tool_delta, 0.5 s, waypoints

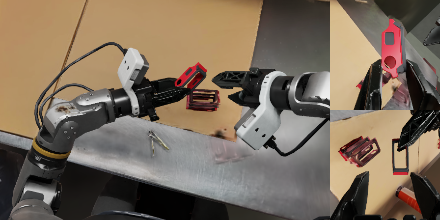R 105 559 171, -62 73 28, -64 -68 35, 49. L 30 602 187, 92 22 31, 38 -58 -72, 24. Camera 721, 0 97 23, 100 0 0

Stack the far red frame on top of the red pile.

R500500500500500500501 L500517519485499502489
